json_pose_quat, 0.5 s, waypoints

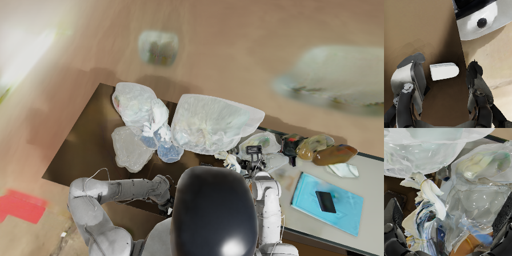R 462 -250 227, 82 11 -57, 13 -99 1, 120. L 200 139 16, -30 -21 -93, -87 47 17, 52. Camera 33 29 1273, 48 2 -88, 6 -100 2
{"right": {"position": [0.462, -0.250, 0.227], "rotation": [0.029, -0.883, -0.061, -0.465], "gripper": 0.120}, "left": {"position": [0.200, 0.139, 0.016], "rotation": [0.186, 0.514, -0.837, 0.014], "gripper": 0.052}}

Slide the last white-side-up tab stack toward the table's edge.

{"left": {"position": [0.186, 0.147, 0.016], "rotation": [0.185, 0.501, -0.845, 0.009], "gripper": 0.053}}
